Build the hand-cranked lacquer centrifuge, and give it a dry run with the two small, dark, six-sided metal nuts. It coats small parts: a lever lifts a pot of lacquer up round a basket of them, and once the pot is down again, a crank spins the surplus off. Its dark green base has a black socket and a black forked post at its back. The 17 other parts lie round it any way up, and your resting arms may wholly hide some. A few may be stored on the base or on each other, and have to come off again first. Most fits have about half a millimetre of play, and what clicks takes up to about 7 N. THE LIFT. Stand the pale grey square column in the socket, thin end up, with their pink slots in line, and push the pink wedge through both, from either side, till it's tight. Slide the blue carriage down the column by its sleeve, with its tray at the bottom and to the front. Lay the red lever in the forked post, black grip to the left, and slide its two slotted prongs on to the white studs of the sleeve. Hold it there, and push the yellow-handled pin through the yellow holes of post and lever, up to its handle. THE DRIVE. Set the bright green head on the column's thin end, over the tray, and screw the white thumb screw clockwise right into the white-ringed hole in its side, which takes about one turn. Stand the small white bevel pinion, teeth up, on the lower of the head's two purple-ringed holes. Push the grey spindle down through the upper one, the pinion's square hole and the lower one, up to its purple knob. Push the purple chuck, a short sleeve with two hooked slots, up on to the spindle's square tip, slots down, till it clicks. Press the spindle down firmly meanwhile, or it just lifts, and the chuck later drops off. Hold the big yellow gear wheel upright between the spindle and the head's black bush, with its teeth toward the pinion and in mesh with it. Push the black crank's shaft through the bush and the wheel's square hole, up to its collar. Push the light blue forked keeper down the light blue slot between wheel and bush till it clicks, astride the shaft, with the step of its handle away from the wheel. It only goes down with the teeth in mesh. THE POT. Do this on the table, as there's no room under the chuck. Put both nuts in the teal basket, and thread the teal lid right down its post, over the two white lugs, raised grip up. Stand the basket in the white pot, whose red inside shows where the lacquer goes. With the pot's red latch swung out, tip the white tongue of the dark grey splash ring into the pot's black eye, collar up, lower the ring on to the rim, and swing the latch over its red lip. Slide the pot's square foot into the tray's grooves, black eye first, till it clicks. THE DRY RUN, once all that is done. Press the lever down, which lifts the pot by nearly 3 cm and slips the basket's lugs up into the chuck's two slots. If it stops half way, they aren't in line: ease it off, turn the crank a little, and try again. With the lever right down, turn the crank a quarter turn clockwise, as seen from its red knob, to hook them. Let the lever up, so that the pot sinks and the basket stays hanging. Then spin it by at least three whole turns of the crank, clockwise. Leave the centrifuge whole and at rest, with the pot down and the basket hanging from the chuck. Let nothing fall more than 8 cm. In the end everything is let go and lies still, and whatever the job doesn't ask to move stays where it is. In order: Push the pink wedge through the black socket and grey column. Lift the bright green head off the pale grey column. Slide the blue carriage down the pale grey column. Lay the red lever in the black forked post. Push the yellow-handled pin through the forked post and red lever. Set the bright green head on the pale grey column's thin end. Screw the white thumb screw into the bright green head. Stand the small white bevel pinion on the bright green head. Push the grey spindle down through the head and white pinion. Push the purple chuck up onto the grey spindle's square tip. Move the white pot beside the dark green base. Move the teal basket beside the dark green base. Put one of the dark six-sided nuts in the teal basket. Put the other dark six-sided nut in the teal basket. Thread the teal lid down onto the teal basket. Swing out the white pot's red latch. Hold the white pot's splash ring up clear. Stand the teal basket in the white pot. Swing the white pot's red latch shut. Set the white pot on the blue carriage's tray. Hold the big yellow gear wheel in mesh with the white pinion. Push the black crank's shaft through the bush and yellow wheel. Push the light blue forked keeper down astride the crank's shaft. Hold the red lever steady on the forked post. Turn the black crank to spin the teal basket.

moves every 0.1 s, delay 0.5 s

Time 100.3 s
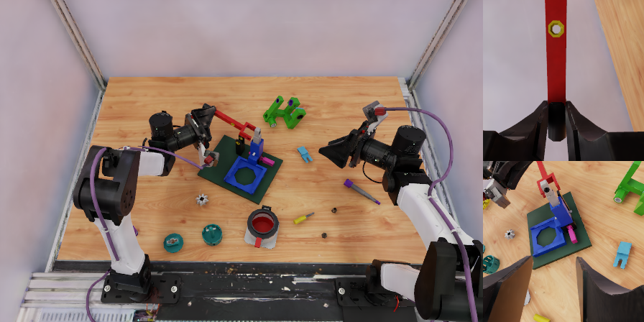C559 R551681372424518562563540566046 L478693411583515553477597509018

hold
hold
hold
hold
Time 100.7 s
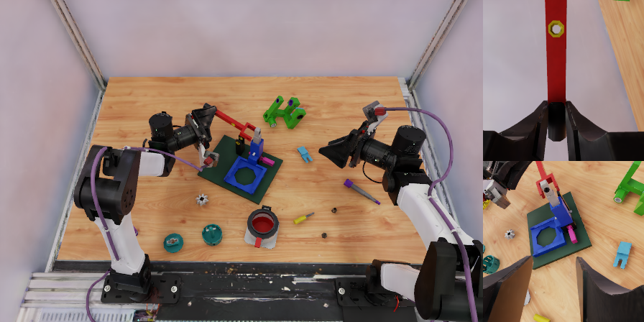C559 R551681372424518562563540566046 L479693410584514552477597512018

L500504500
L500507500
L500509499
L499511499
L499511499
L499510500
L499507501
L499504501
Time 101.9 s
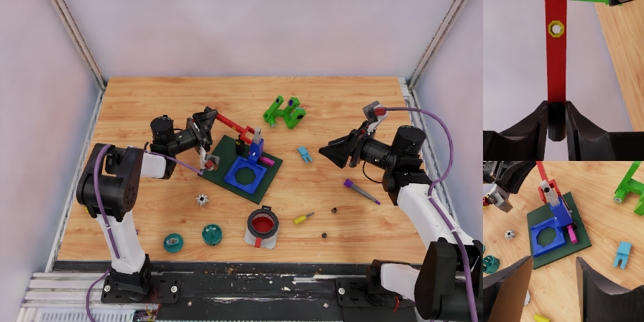C559 R551681372424518562563540566046 L479697410584514552477597511018

L499502500
L499502501
hold
hold
hold
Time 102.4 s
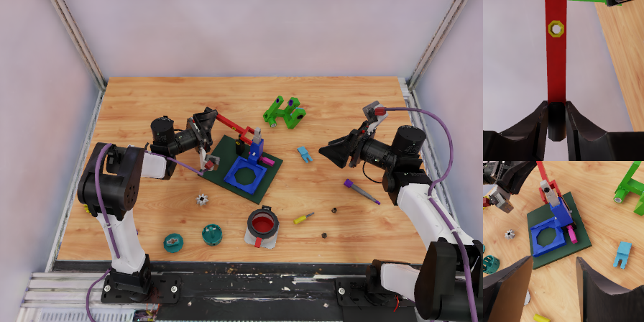C559 R551681372424518562563540566046 L479697410584514552477597512018

hold
hold
hold
hold
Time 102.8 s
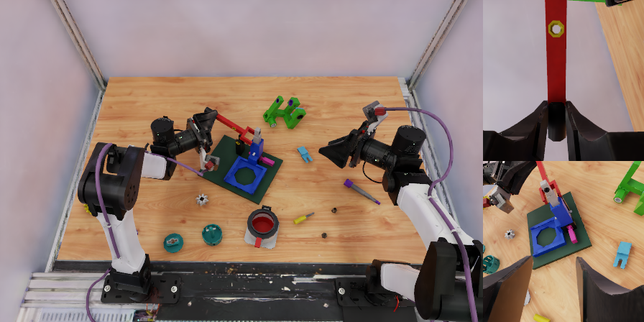C559 R551681372424518562563540566046 L479697410584514552477596512018

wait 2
L498503501
L496504502499499499490
L497506502
L498508501
L498508501
L498507500
L498503500
L498498500
L498498500
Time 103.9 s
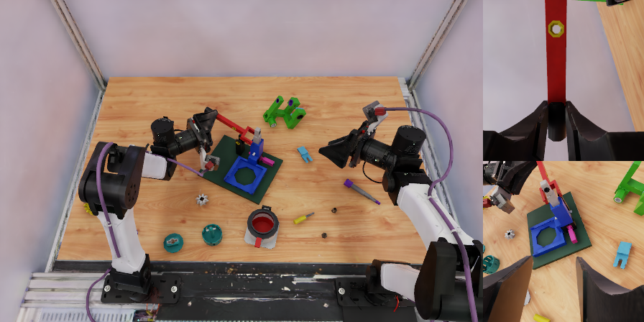C559 R551681372424518562563540566046 L479697410584512552478596514018

L498498500
L498498500
L498497501
L498497501
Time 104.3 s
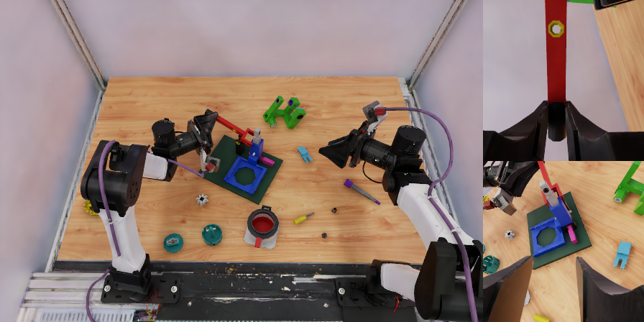C559 R551681372424518562563540566046 L479700410584514552477597511018

L498497501
L498497501
L499497500
L500497500
L500497500
L500497500
L501497500
L500497500
L500497500
L500497500
L501497500
L500497500
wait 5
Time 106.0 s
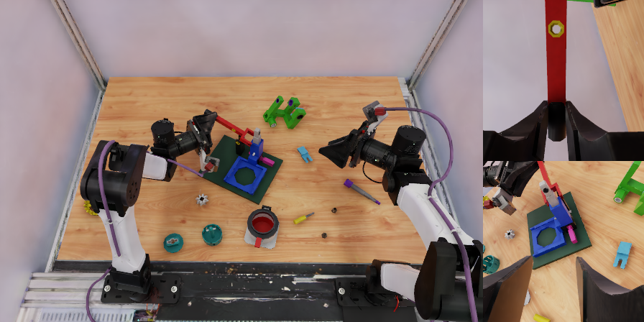C559 R551681372424518562563540566046 L479699410584513552478597511018

L502505500
L503508499
L503508499
L503512499
L503514499
L503517499
L502520500
L502522500
L502521499
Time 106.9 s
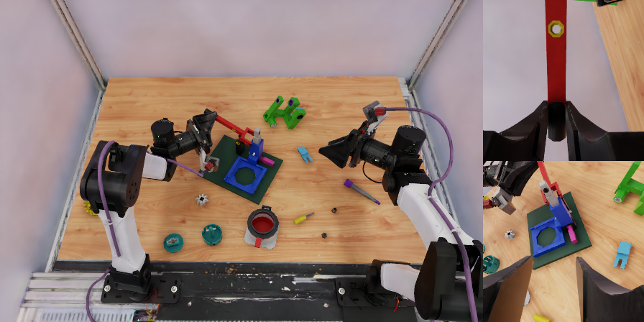C559 R551681372424518562563540566046 L479699410584513553478597512018

L503517499
L503514499
L502512499
L502512499
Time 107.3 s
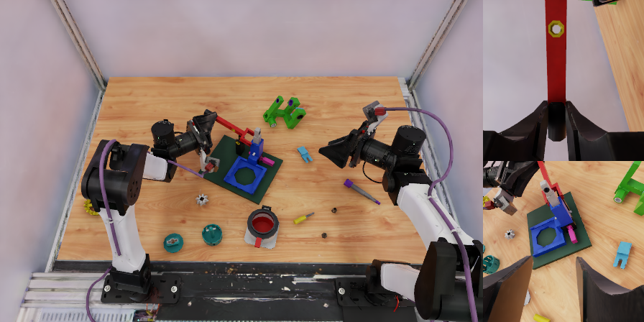C559 R551681372424518562563540566046 L479701410584513553478597512018

L502512499
L503513499
L502512499
L501507499
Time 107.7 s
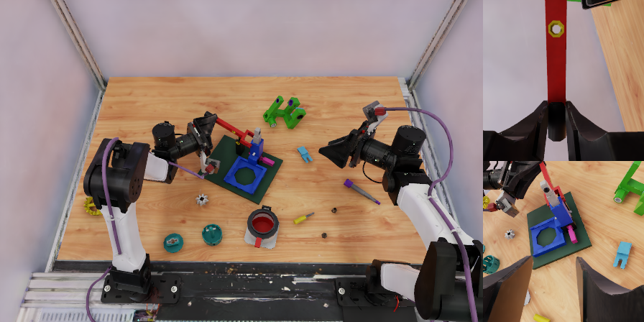C559 R551681372424518562563540566046 L479702410584513553478597512018

hold
L501499500
L501499500
hold
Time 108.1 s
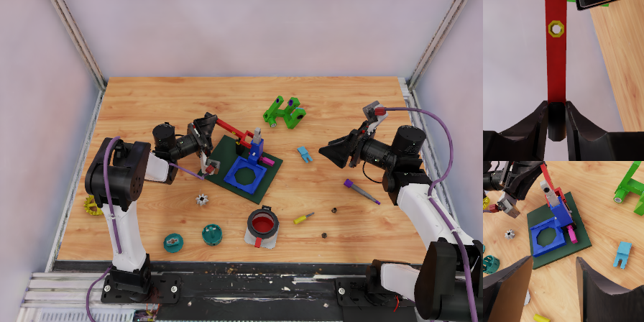C559 R551681372424518562563540566046 L479705410584514553477597511018

hold
hold
hold
L500502500
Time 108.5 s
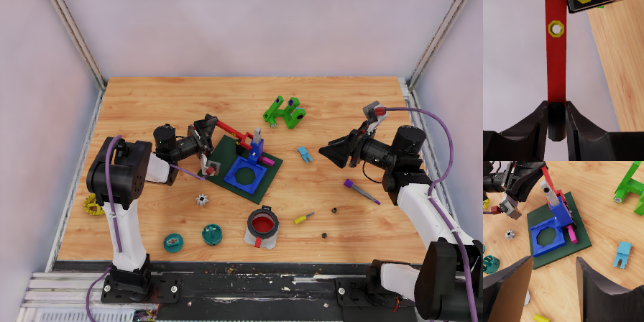C559 R551681372424518562563540566046 L479705410584513553477597512018

L500503500
L500506500
L500507500
L500506500
L499506500
L499506500
L499506500
L499506500
L499506500
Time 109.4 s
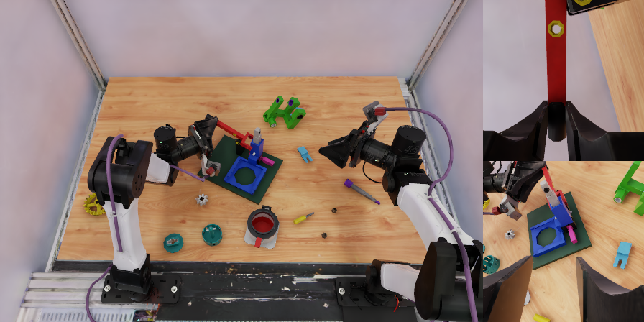C559 R551681372424518562563540566046 L479705410584512552478597513018

L499506500
L499506500
L499506499
L500505499
L500504499
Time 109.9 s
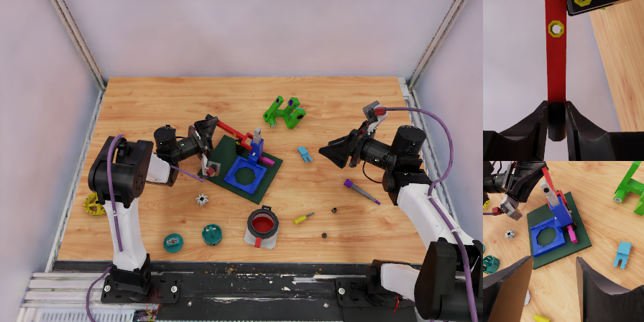C559 R551681372424518562563540566046 L479705410584512553478597513018

L500498500
L501495500
L501495500
L501495500
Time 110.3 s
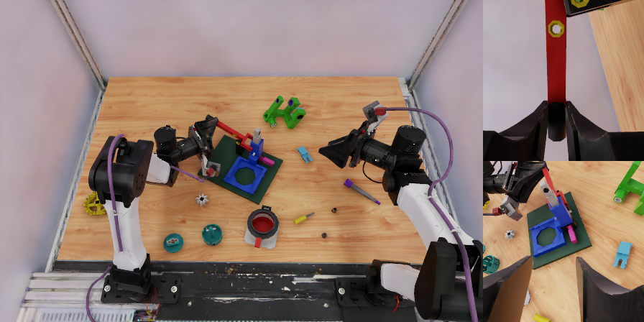C559 R551681372424518562563540566046 L479707410584513553478597511018

L501495500
L501495500
L501495500
L501495500
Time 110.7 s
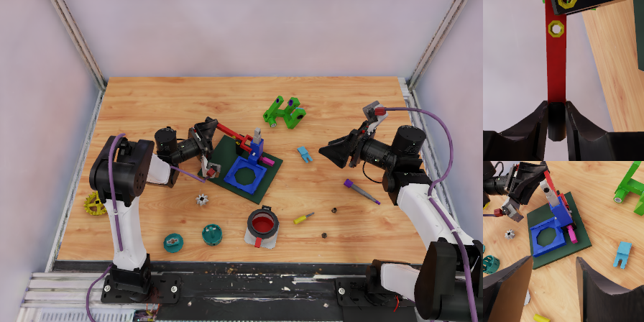C559 R551681372424518562563540566046 L479708410583514553477597510018

L501495500
L501495500
L501495500
L501495500
L501495500
L501495500
L501498500
L501502500
L502504500
L502507500
L502507500
L502507500
L501508500
L501509500
L501509500
L500506500
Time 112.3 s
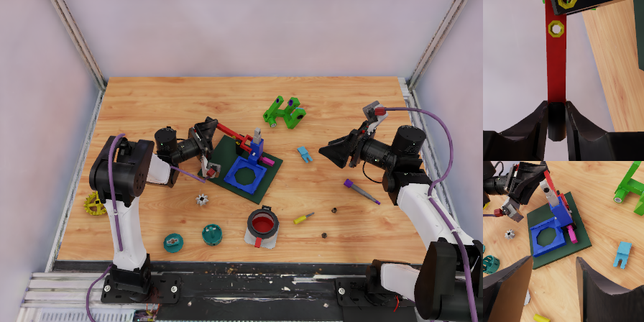C559 R551681372424518562563540566046 L479708410584514553477597511018

hold
hold
hold
hold
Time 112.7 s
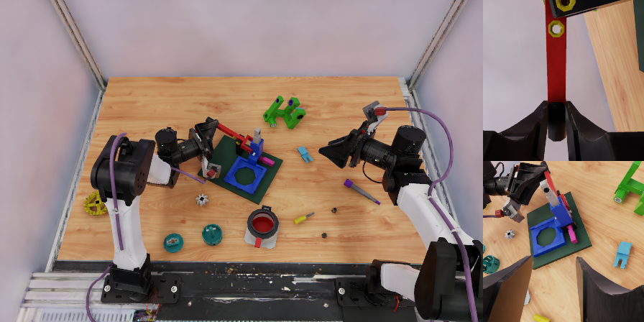C559 R551681372424518562563540566046 L479710410584514553477597511018

hold
L501502499
L503503498
L503502499
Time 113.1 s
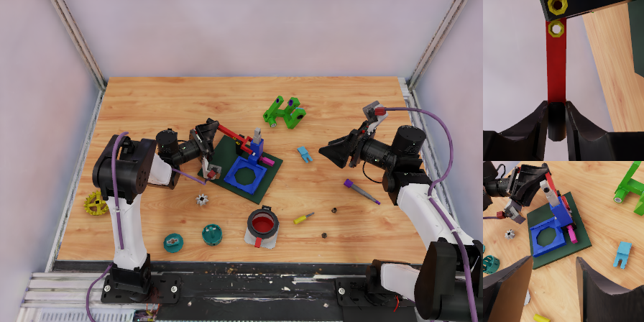C559 R551681372424518562563540566046 L479710410584513553477597512018

L502502499
L501503499
L499503500
L499503500
L499503500
L499503500
L499503500
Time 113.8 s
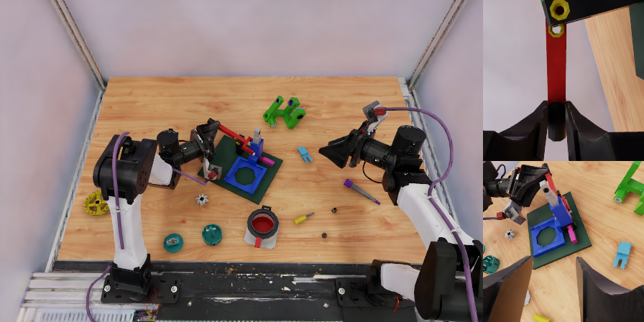C559 R551681372424518562563540566046 L480710409584513552478597513018

L499503500
L499503500
L499503500
L499502500
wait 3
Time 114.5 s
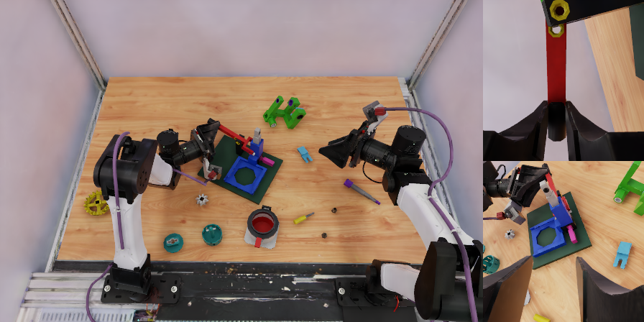C559 R551681372424518562563540566046 L480710409584513552478597512018

L501500499
L503500498
L504500498
L506500497
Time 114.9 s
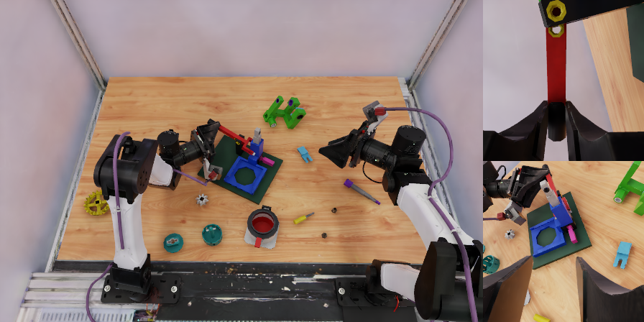C559 R551681372424518562563540566046 L480710409584513553477597512018

L504499498
L504499498
L503499499
L502499499
L502499499
L502499499
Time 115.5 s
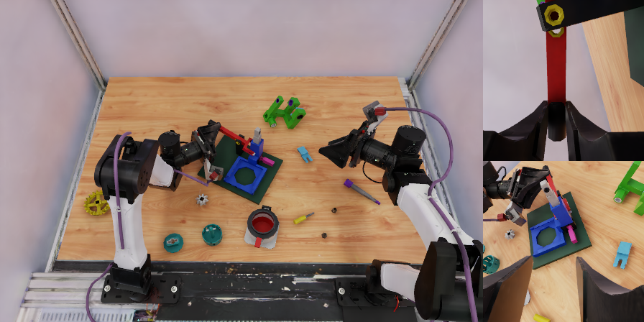C559 R551681372424518562563540566046 L481711409584514553477597511018

L502499499
L502499499
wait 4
L502500499
L504501498
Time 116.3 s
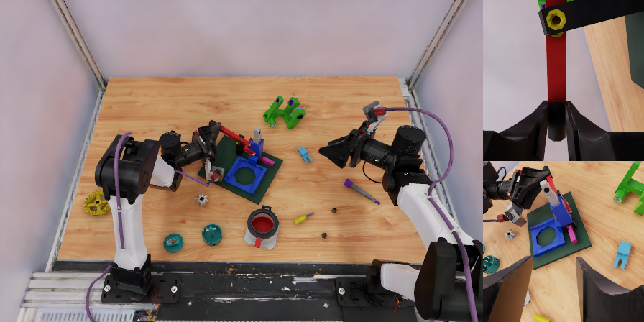C559 R551681372424518562563540566046 L481711408584513553477597511018

L504501498
L504501498
L503501498
L503501499
hold
L497500501
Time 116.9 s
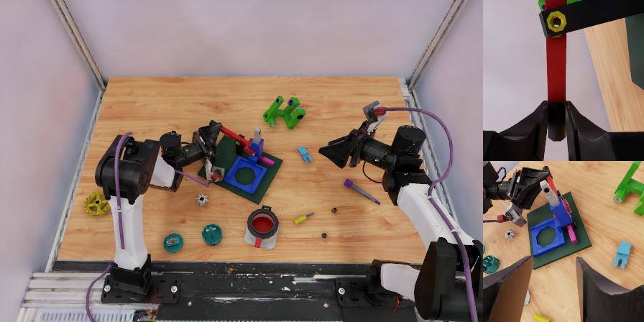C559 R551681372424518562563540566046 L481711408584513553477597511018

L497500501
L497500501
hold
L497500502
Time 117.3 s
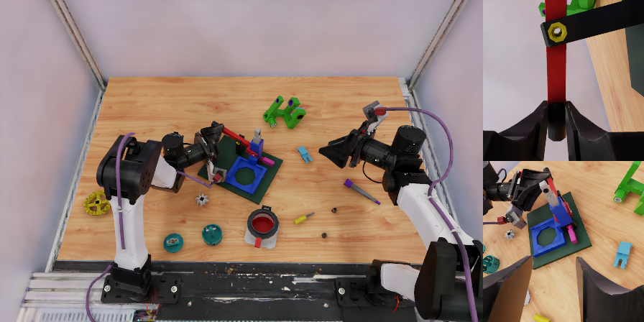C559 R551681372424518562563540566046 L483711408584514553477597511018

L494500503500499500490
L495500502
L495500502
L495500502
L496500502
L496500502
L496500502
L497500501
L498501501
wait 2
R494508501500499495507
R489516502499498490507
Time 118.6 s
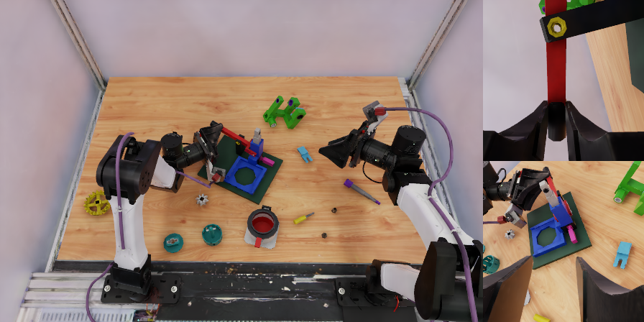C559 R551681372424518562563540566046 L482711408584513553477597512018

R482528501498495481505
R476536500498492475500
R474544493499487467500
R474552485499483461500
R476555474500477456500
R480555467501472454500
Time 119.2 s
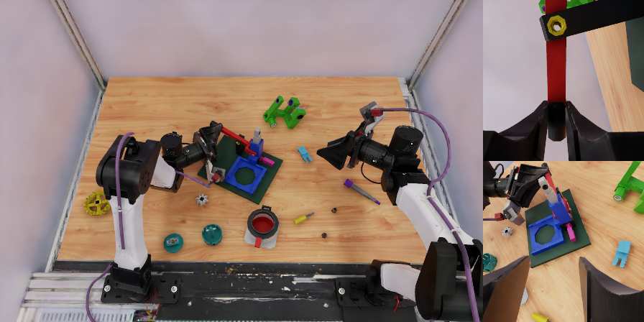C559 R548684372423523560564537568053 L482711408584513553477597512018

R489551461503467453500
R496546457503463453500
R503539455504459454500
R507532454504456455500
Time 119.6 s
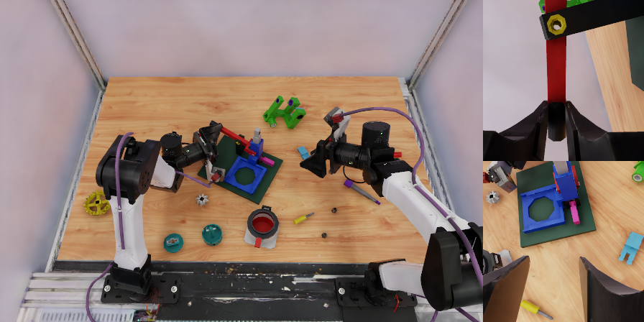C559 R535697367425551543556515581053 L482711408584513553477597512018

R513525456504455458500
R516519459503456461500
R518514465502459466500
R518511469501462470500
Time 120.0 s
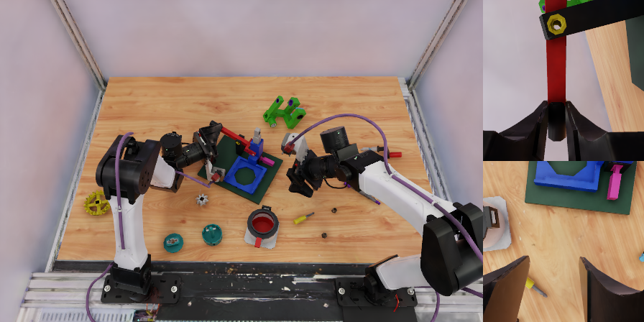C559 R530708356438575522529496596053 L482711408584513553477597512018

R515516477500470477500
R512521482500478483500
R510522489499487489500
R510523492498492492500
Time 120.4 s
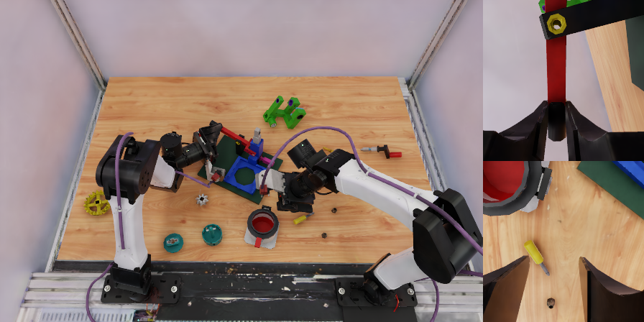C559 R529714344462593504483489598053 L482711408584513553477597512018

R509518494498495494500
R507512495499497495500
R506507495499498496500
R506506494499498496500
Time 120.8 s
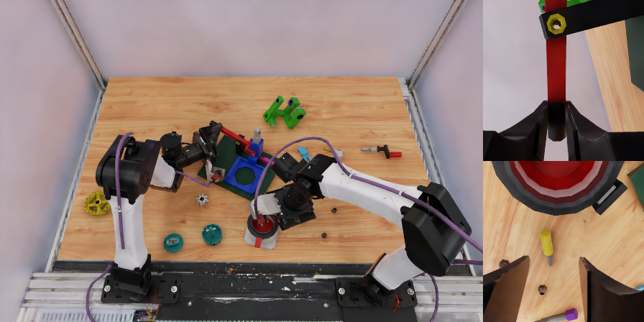C559 R531719339478598497457493590053 L482711408584513553478597511018

R506506493498498496500
R507506493498498496500
R506506494498498496500
R505504495498499497500
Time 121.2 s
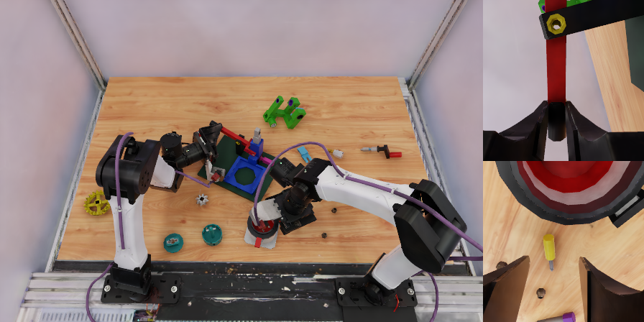C559 R532721339479598497456493589053 L482711408584513553478597511018

R504503496498499498500
R503501497
R503501497
R502500498
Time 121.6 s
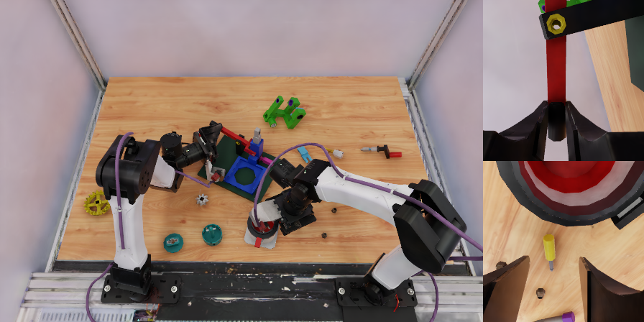C559 R532722338481598497455494589053 L482711408584513553478597511018

hold
hold
hold
hold
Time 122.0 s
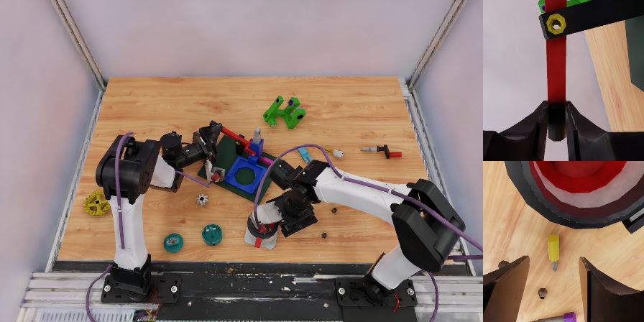C559 R533723337483598495453496588053 L482711408584513553478597511018

hold
R500505502501501501478
R501510502501501501478
R501515503502500502484
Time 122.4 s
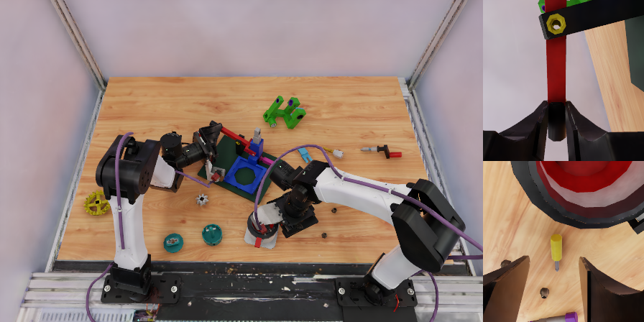C559 R533723337483598495453496588053 L482711408584513553478597511018

R498515505503499503500
R496511506504499503500
R494509508503500503500
R494509508503500503500
R495510507502500502500
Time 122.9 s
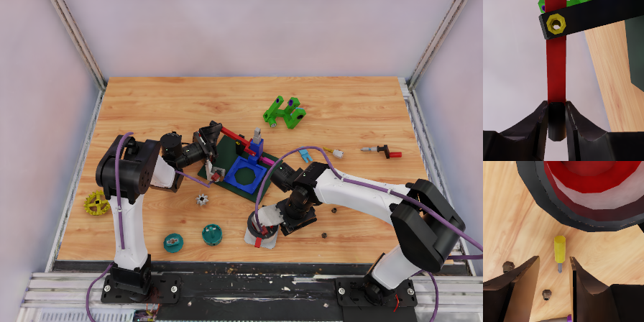C559 R535725336484599494453498588031 L482711408584513553478597511018

R496510506
R496510506
R496510506502501502500
R497508505
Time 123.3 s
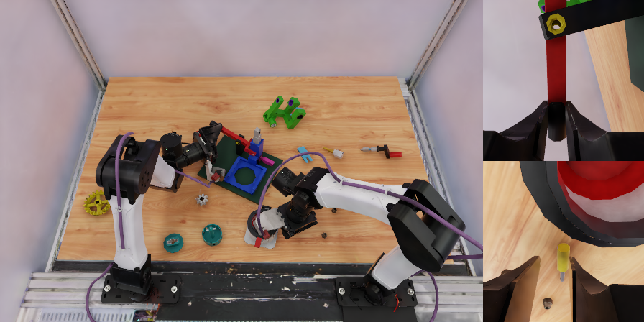C559 R535728336483598495452496588031 L482711408584513553478597511018

R496505506
R496502506502501502500
R496501506
R497501505
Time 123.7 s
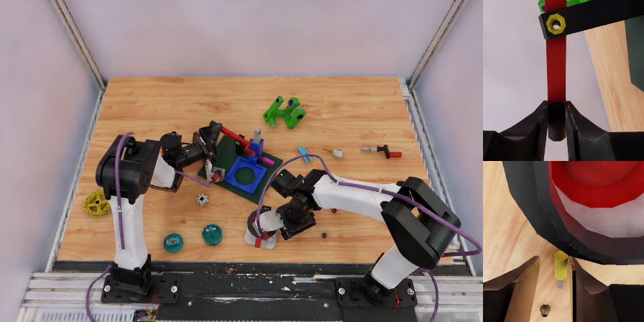C559 R535732336483598495452496588031 L482711408584513553478597511018

R497501505
R498501504
R499501503
R499500503
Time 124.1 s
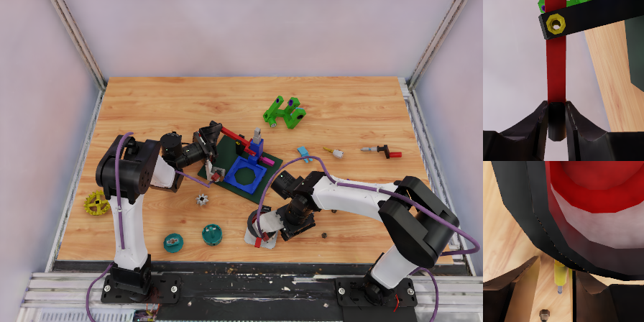C559 R534732336483598496452495588031 L482711408584513553478597511018

R499500503
R499500503501501501468
R499500502501501501468
R499500502501501500480
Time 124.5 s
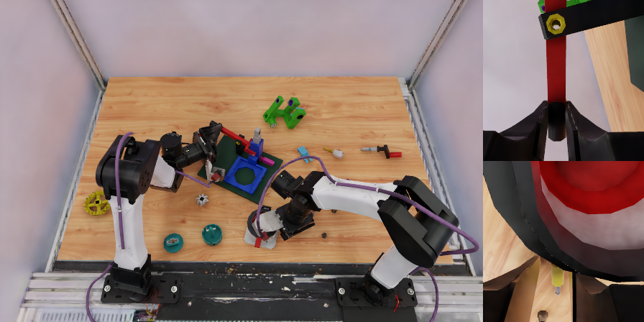C559 R534733337482598496452495588031 L482711408584513553478597511018

R500500500500500500488
R501500499500500500488
R501500499500500500488
hold
hold
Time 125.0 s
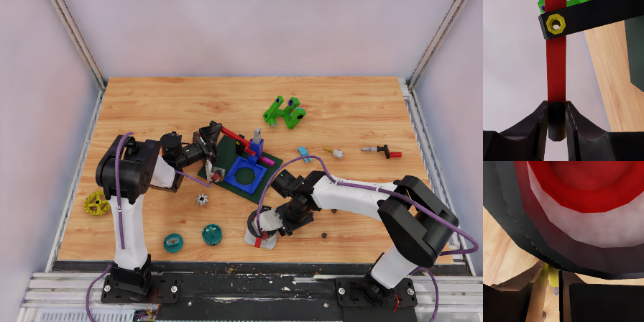C559 R534733338481598497453493588012 L482711408584513553478597511018

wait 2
R501490497499500499490
R501480496498499498490
R496464502501497501490
R488448511505495506490
R472436528514489514490
R461433536520483519490
R453435542525478522490
R447435545528476523490
R434442549530476526490
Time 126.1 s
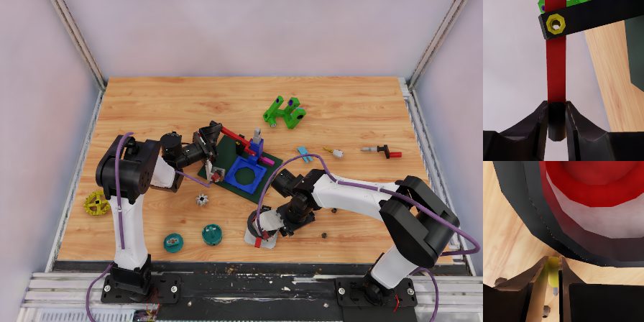C559 R533726339480598498451492587012 L482711408584513553477597511018

R422447551531476529490
R415465550528478529490
R411481547525479528490
R414493541522481526490
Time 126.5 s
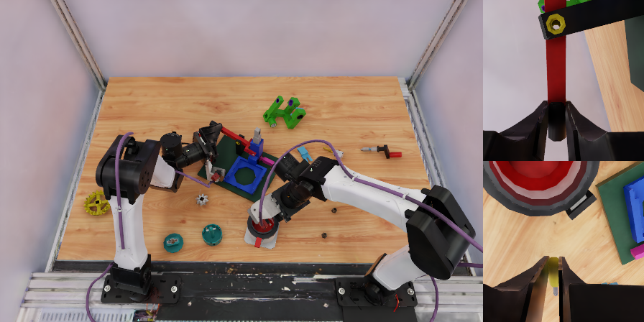C559 R524712348466593511442470576012 L482711408584513553477597511018

R417495535521482526490
R424493527520482526490
R443485517516486521490
R461478510512490516490
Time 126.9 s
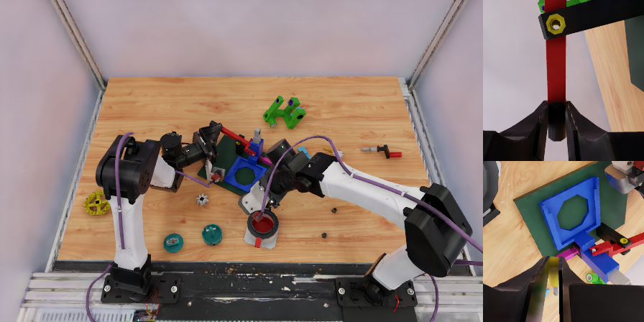C559 R504709362443579522439441553012 L482711408584513553477597511018

R475473504509493512490
R480476501506494510490
R484480499505495507490
R486483498504496506490
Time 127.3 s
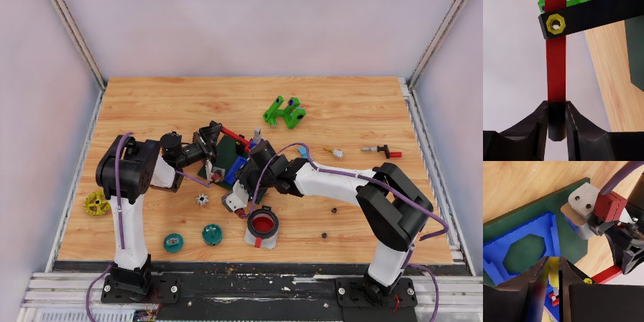C559 R489716369430568523443428540012 L482711408584513553477597511018

R488485499503497505490
R491488500502498504490
R495490501502499503490
R495490501501499503490
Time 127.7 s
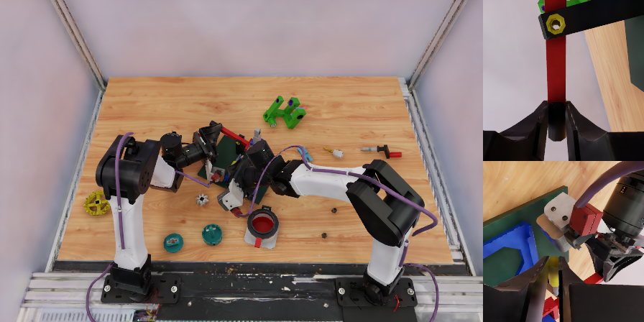C559 R485713371425562524447423534012 L482711408584513553477597511018

R495491501501499503490
R495491501501499502490
R495491501501499502490
R496491501501499502490
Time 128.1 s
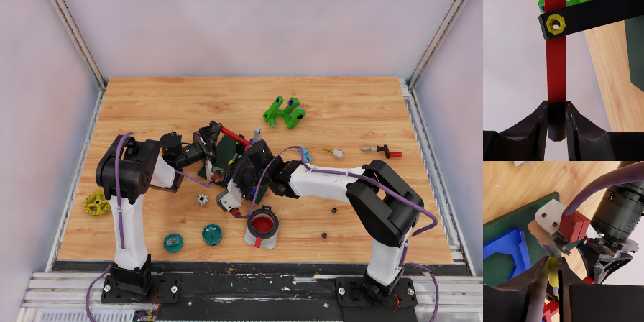C559 R484712370424560523447421532012 L482711408584513553477597511018

R497494500
hold
R502502498
R502502498
R502502498
R502502499
R502502499
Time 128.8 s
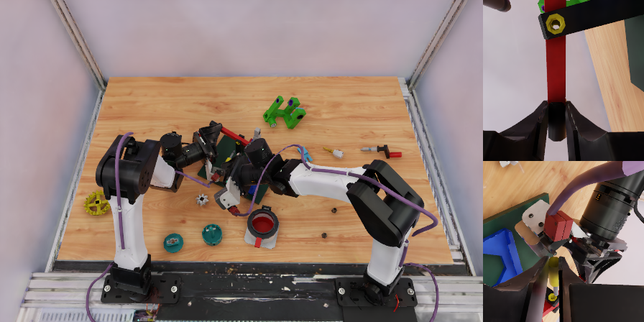C559 R482709371422558523449419531012 L482711408584513553477597511018

R502503499
R502503499
R502503499
R502503499
R502503499
R502503500
R502503500
R502503500
R502503500
R502503500
R502503500
R501503500
